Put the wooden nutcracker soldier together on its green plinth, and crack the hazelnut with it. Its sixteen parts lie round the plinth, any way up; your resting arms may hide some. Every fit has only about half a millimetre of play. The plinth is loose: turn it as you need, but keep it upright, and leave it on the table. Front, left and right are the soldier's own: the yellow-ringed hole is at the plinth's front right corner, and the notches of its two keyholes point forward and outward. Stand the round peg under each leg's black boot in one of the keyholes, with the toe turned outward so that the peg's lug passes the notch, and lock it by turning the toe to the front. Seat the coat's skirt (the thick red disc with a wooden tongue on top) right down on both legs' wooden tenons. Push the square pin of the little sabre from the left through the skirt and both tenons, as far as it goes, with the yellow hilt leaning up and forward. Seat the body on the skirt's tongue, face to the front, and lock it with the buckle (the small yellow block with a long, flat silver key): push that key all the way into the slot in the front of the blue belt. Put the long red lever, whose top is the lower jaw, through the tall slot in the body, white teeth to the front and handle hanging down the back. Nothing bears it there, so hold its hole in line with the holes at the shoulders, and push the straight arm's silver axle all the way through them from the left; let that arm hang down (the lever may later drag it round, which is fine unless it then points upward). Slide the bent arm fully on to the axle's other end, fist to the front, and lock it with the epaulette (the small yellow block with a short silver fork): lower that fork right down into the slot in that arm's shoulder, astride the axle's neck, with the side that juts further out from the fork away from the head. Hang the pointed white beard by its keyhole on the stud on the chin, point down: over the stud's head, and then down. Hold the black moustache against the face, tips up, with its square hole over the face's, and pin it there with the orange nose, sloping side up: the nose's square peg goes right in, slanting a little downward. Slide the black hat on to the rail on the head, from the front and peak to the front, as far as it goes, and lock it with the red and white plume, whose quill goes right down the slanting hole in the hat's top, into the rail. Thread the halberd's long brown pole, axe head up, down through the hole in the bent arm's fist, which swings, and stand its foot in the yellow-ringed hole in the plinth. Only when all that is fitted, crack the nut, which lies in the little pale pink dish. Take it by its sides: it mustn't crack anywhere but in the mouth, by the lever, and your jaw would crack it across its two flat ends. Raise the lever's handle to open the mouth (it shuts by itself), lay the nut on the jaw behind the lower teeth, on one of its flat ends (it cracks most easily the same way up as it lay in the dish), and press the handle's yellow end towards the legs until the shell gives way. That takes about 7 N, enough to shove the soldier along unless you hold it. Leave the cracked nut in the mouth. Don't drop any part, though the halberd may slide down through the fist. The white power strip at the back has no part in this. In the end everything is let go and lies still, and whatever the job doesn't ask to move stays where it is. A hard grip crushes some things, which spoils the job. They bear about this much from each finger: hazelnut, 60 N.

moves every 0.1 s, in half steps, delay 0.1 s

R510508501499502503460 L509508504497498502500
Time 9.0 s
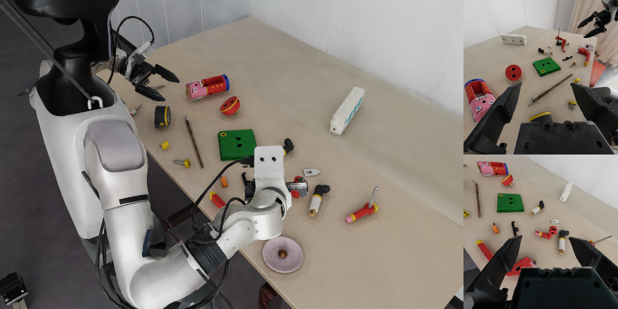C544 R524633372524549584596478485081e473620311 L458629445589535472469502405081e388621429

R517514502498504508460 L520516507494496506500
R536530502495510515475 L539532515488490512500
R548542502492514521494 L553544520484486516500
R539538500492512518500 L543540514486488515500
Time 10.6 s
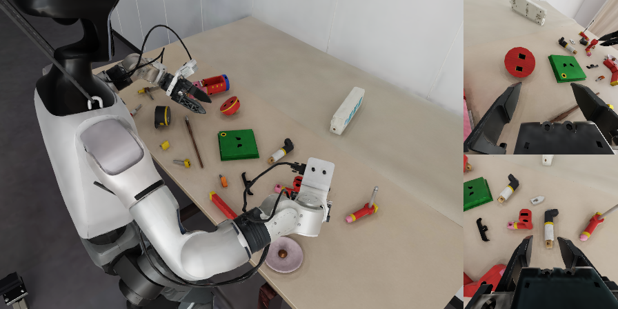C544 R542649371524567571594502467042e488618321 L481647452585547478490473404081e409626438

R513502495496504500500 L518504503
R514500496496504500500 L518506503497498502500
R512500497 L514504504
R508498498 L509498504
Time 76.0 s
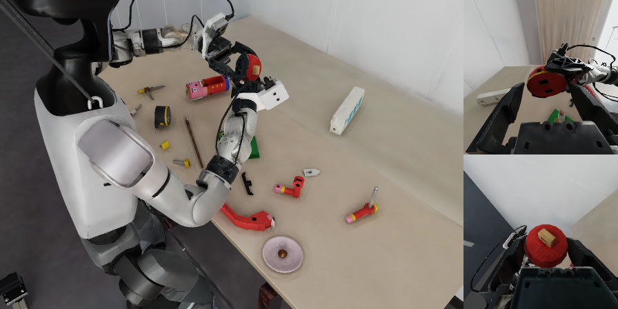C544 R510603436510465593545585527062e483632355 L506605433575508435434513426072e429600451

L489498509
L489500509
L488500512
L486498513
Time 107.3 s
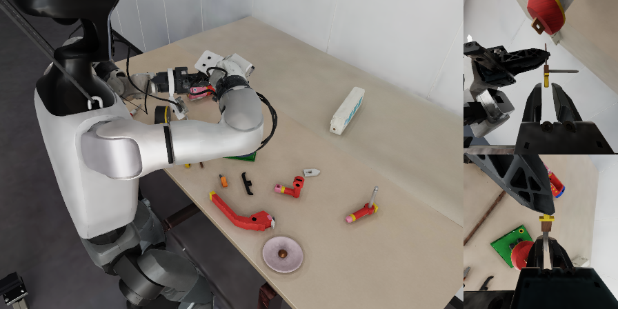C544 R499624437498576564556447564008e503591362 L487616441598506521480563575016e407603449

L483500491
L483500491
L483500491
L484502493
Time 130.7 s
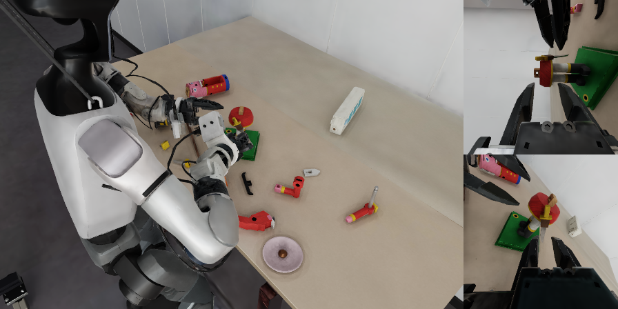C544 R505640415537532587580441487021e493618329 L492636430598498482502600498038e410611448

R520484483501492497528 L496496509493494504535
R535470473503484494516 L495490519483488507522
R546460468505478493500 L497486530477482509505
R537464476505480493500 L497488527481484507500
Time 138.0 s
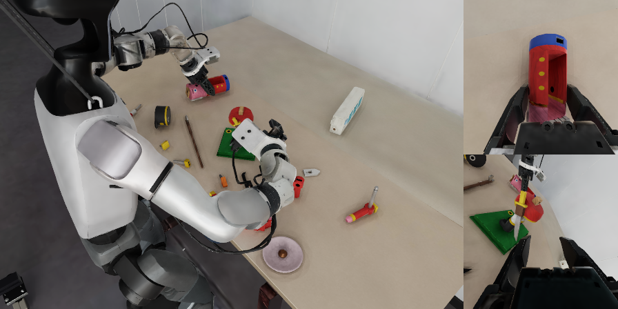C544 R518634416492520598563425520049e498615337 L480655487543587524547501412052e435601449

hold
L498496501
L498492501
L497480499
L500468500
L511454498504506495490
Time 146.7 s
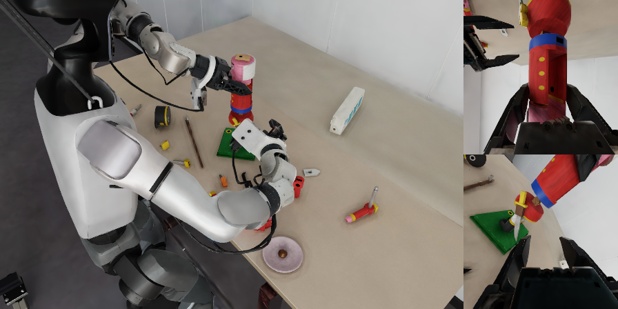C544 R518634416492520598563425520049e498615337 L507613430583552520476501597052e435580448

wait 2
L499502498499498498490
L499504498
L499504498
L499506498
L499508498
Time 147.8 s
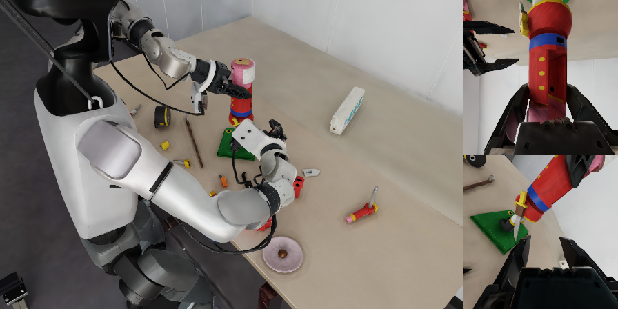C544 R518634416492520598563425520049e498615337 L507616430583551521475501597052e436582448

L501512497
L501506497
L499506498
L497506499
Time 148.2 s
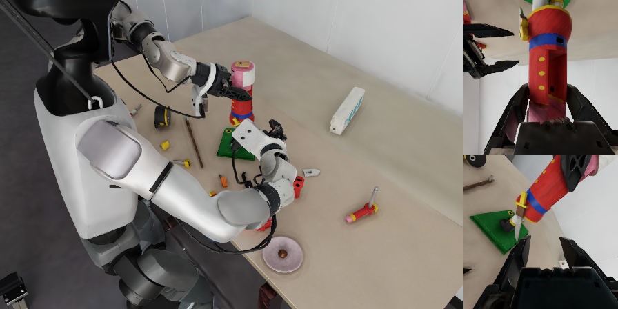C544 R518634416492520598563425520049e498615337 L508617430584550521475501597052e436583448

L497506499
L497506499
L497506499
L497506499
L497506499
L497506499
L497506499
L497506499
L498504501501500502515
L498504501501500502515
L500500500500500500511
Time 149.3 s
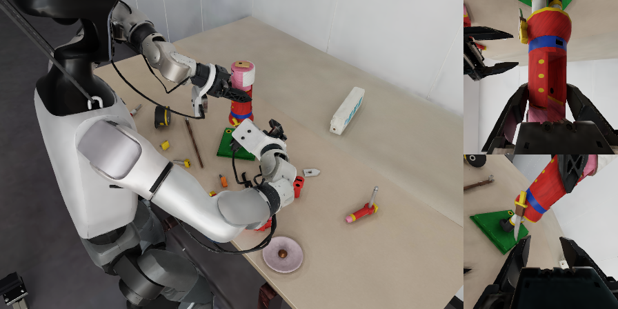C544 R518634416492520598563425520049e498615337 L507618430583551522474501597060e436583448

L503492498
L503492498
L502494499
L502494499
L496492498
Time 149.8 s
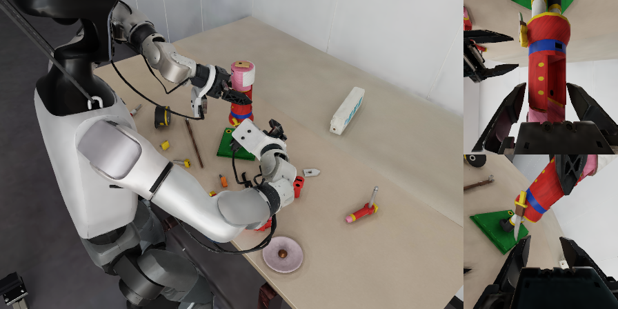C544 R518634416492520598563425520049e498615337 L507618430583552521475501597066e436583448

L492490498
L478482494
L468478493
L473484493
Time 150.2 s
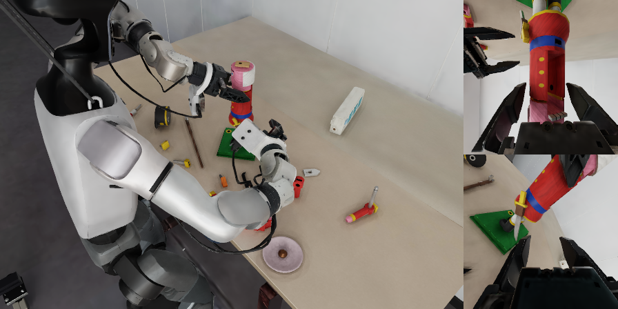C544 R518634416492520598563425520049e498615337 L504615429583551522474501597066e435582449

L474490492
L477490493
L476488495
L478490494
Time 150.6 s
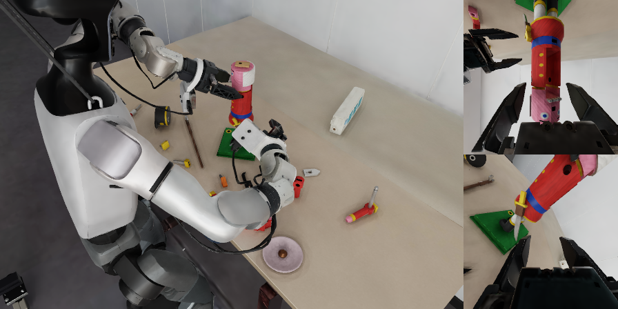C544 R518634416492520598563425520049e498615337 L501613428584551521475501597066e432580449

L482494497
L485496497
L485496497
L485494497
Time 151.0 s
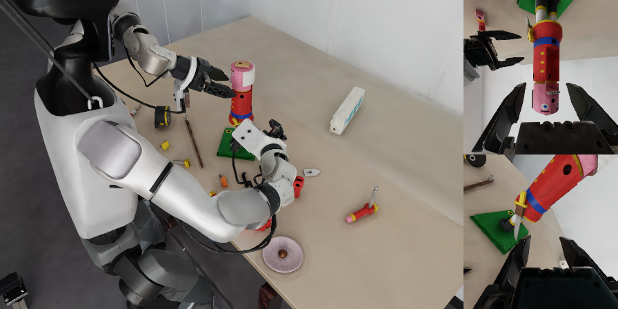C544 R518634416492520598563425520049e498615337 L498611427584551521475501597066e430579449

L487496498
L493500500
L497502502
L499502503
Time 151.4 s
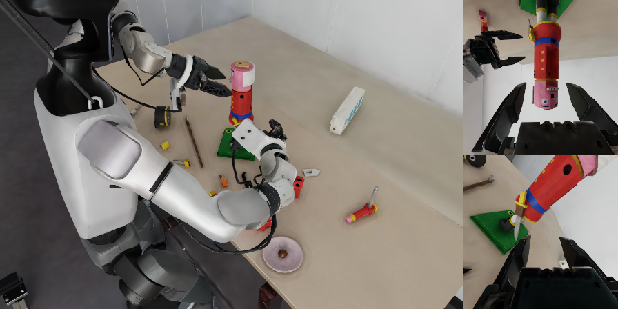C544 R518634416492520598563425520049e498615337 L496610426584551521475501597066e429579449

L499504503
L499504503
L499504503
L499504503
L499504503
L499504503
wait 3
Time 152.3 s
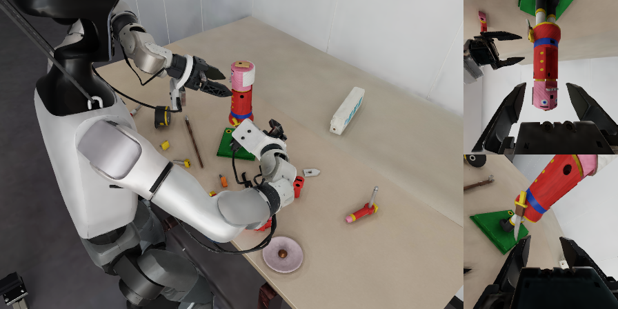C544 R518634416492520598563425520049e498615336 L496611426583551521475501597066e429579449

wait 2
R502492487500500500476 L496498498496498500500
R505484476500500500476 L494498497491496501500
R502470455501500502487 L487500494480492502500
R501458442 L483500491476490502500
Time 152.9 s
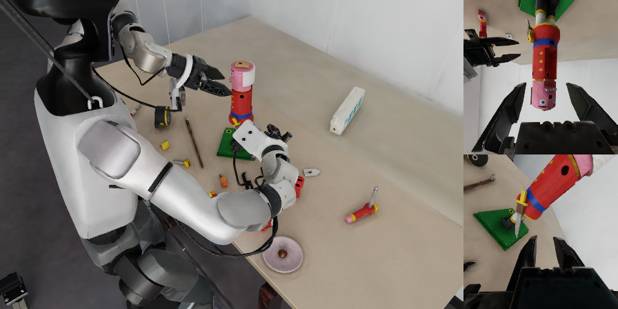C544 R519633412493521597562425521026e497613333 L495611426583553521472505596066e428579450

R498460448 L486500492478492501500
R485458451503498501500 L486502492473492502500
R478460443 L484504493470488504500
R478462446500498500500 L485502490471490503500
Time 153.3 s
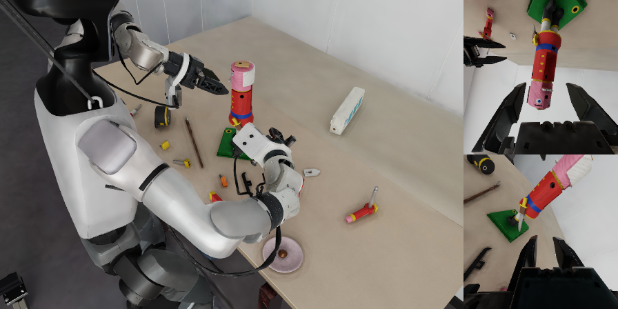C544 R518628402493523597562425522026e496607325 L493611426581556519466517592066e426579450

R470466460493496500500 L485504490467488503500
R464472463485496497500 L484506493462486502500
R461488472473494497500 L484508493457484502500e482520506
R461496485466494497500 L486506492455484503500e482520506
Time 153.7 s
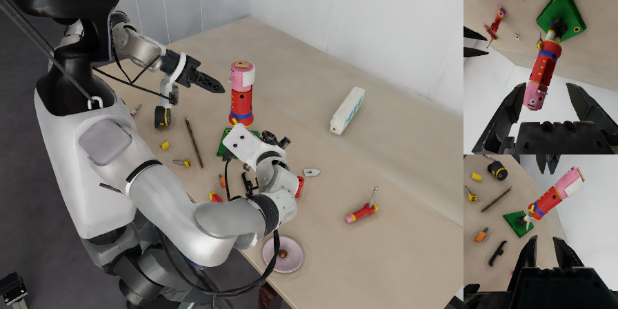C544 R513623393491531595560426530026e493597317 L490613426578561515457535584066e423580451

R462506494461494497500 L489504493457484502500
R463512496459494496500 L492500493457484502500
R460518498457494497500 L491508496457484502500
R459522501456494496500 L492510498455482503500
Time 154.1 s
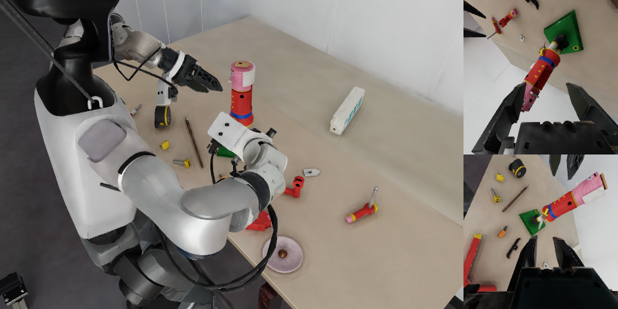C544 R505623392487555583554434552026e491588316 L487615426575566506447555564066e419583451

R455526503456496496500 L493512500455482503500
R455530506455496494500 L496510500455484503500
R451534508453496495500 L499512505457482502500
R449538509452496493500 L500512504457482502500
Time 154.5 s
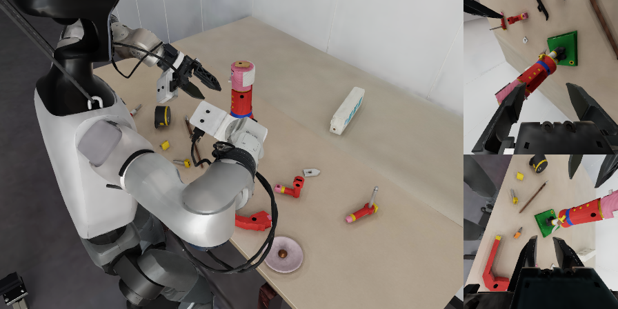C544 R497626394485572568549446568026e494587319 L486618427573568498439566544066e415585451

R451544508451498491500 L503514505455484503500
R453550507449500493500 L505514509455482503500
R453554511449502493500 L507514508457484502500
R452556514451502491500 L508514509457484502500
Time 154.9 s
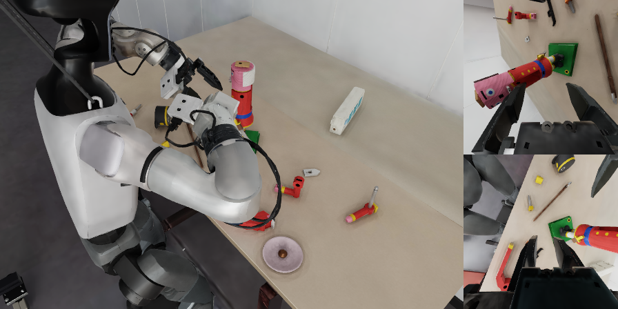C544 R485631399484587546541463583026e502593332 L486622429572568490434573518066e412586451

R473542504465504492500 L506506506469490499500e491516501
R480540505467506491500 L507506505472490500500e494518501
R469540518467504491500 L510504506471490498500
R466536525473502493500 L512500505473490497500
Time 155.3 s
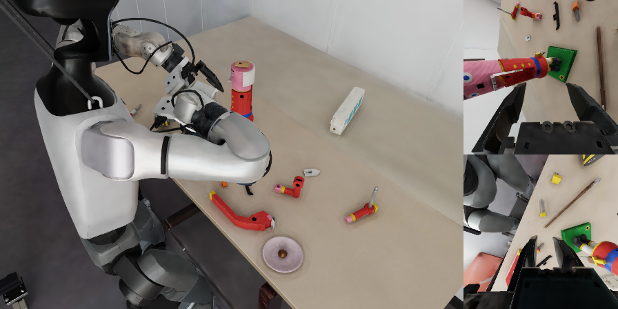C544 R474638402486596523536483592026e504594354 L486626432572567482431573495066e411589451

R474538522473506493500 L510504506471490498500
R476536523475506494500 L512506505471490498500
R471534526476502495500 L512508505471490498500
R490522515485504495500 L510500501480494498500
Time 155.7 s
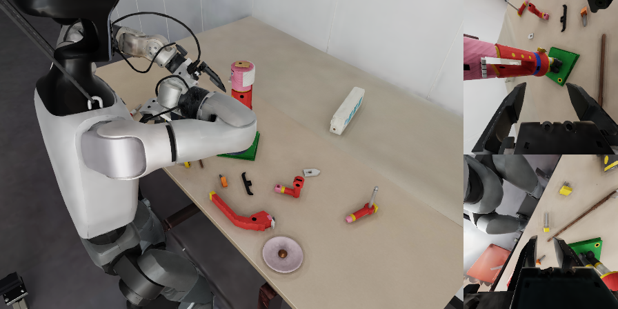C544 R468644406490599508534496594026e500595370 L488629434573565478432570479066e411591451

R492516514488504495500 L512502505476494498500
R489514513491502496500 L516506507471490498500
R487514514492502498500 L514506508471490498500
R498508508 L515500505476492498500
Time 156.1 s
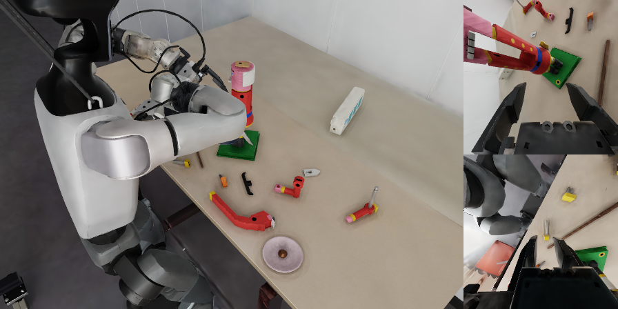C544 R465646408491600502535501594026e496596376 L489632436574562474432565465066e412593451

R503504505 L514498504479494496500
R504502502 L514498504479494496500
R502500503 L512498505482494497500
R502500503 L512494500486498496500
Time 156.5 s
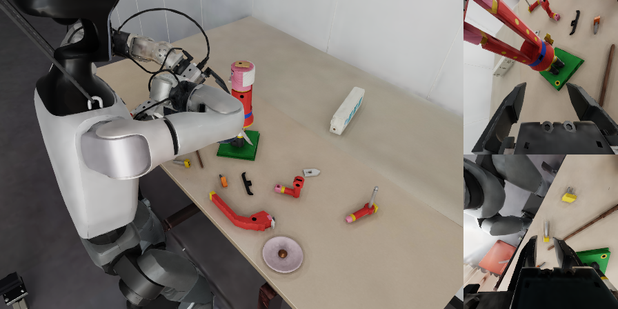C544 R465647409491600501535502594026e495596377 L490634438574560471434560455066e413595451

R502500503 L512494500486498496500
L512494500485498497500
L508492498488498495500
L507488496493500495500
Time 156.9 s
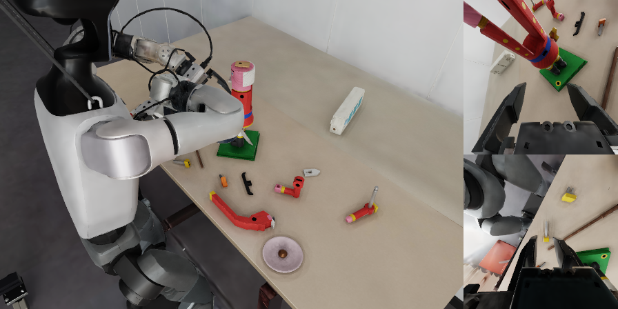C544 R465647409491600501536502593026e495596377 L491636440575559469435557450066e413597451

L505486493497500495500
L506486494
L505486493
L504486495
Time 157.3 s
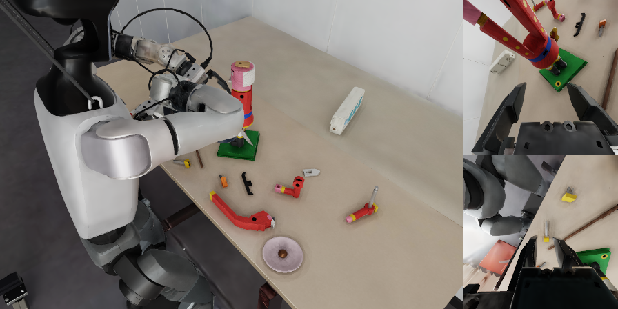C544 R465647409492600501536502593026e495596377 L491635439575558469435557449066e413597451

L504488495
L503492498
L502494499
L502496499
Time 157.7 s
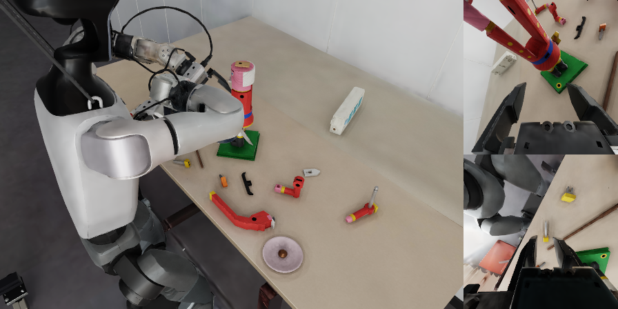C544 R465647409492600501536502593026e495596377 L492634439576557469436557449066e413597451

hold
hold
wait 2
R501508502
R499516503503502501500
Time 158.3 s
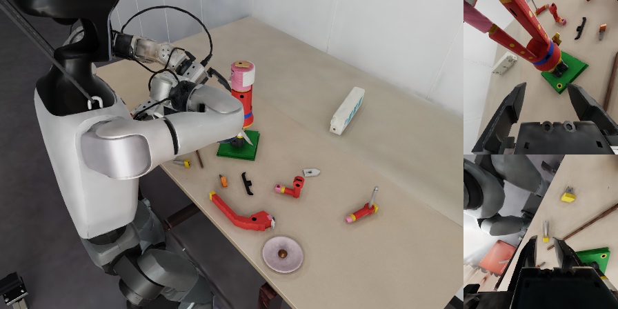C544 R465647409492600501536502593026e495596377 L492634439576557469436557449066e413597451

R499528505
R500534507505504501500
R500526507
R498522504
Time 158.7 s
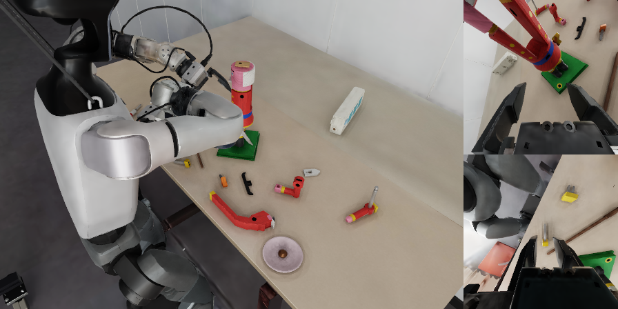C544 R465651410491600503538501593026e495599377 L492634439576557469436557449066e413597451

R498520504
R498520501
R498518501
R496518500
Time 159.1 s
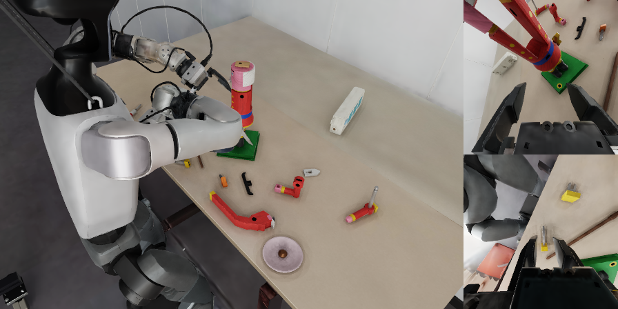C544 R465654410492600504538500592026e495602376 L492634439576557469436557449066e413597451

R496518500
R497516499
R497514499
R497510499
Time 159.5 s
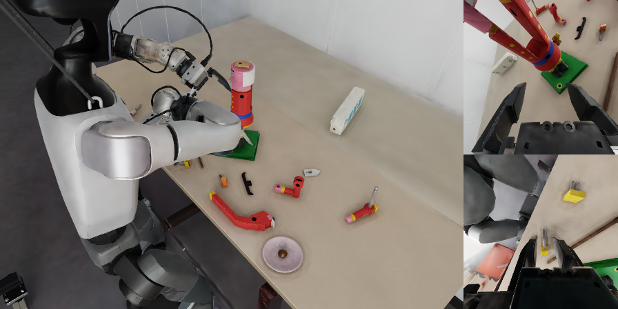C544 R465657410492600504538500592026e494603376 L492634439576557469436557449066e413597451

R497506499
R497502499501500502474
R497502499501500502474
R497502499499500503487
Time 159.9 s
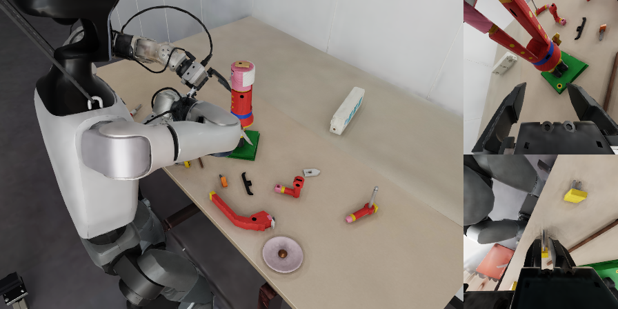C544 R465658411492600504538499592003e494604376 L492634439576557469436557449066e413597451

hold
hold
hold
hold
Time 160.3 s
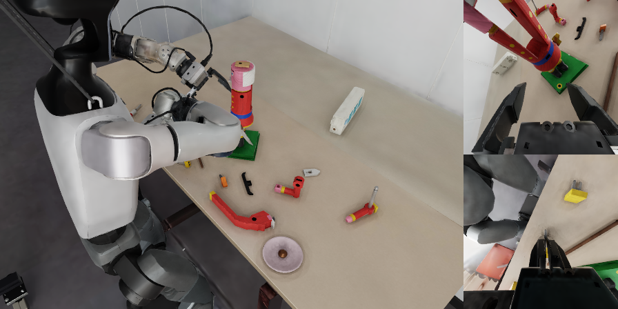C544 R465658411492600504538500592003e494604376 L492634439576557469436557449066e413597451

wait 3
R497496499 L504494507501498497476
R497490499 L508486514502494492476
R497478499 L517470529506488483486
R496466498 L521456541509482476500
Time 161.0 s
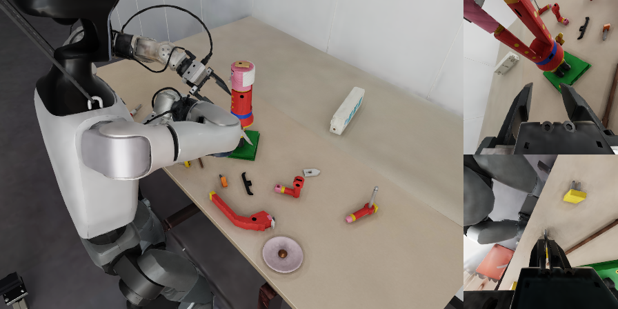C544 R465657411491600504538499592003e494604376 L493632440579554471439560448043e413596451

R495460496501498506497 L524448553512476472500
R493458495503498512497 L525444559513474471500
R493468495502498511497 L516462544510482481500
R488468495505498520497 L513458546510480478500
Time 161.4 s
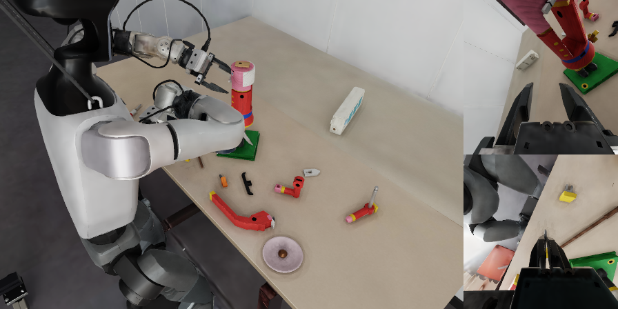C544 R465651410487599505539500592003e496601374 L498623448590541485458572445043e412595451

R489464493506498531497 L512448556513476474500
R490470494506498526497 L508460546511480480500
R485468497508496530497 L505460548511480480500
R485466497509498536497 L503450556513476474500
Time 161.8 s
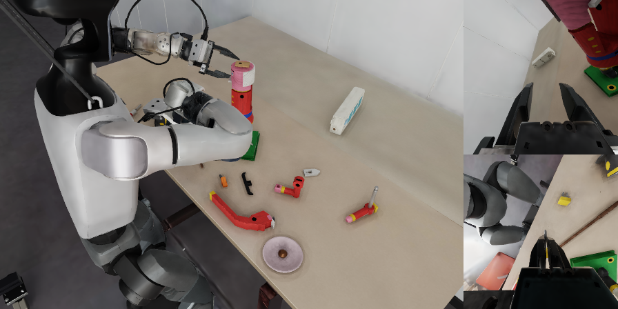C544 R465647409475596508539502592003e499601369 L500616454595530496473579445043e412595451

R491472496508498530497 L501460546510480481500
R488470500511498531497 L496458549511478480500
R490468499513502534497 L491450556512476477500
R493472500510502529497 L491458544511480480500
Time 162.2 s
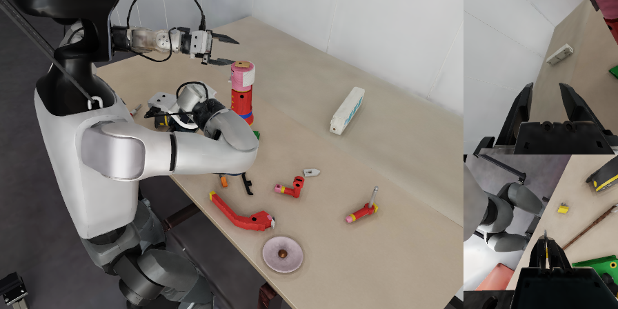C544 R464643409457589513540505592003e501604362 L501609461598517509490584447043e411595451

R495468503513504530497 L489456545511480480500
R497466502513506534497 L486448555514476476500
R498474501510506529497 L487460545512480481500
R498470504513506530497 L479458547511478480500
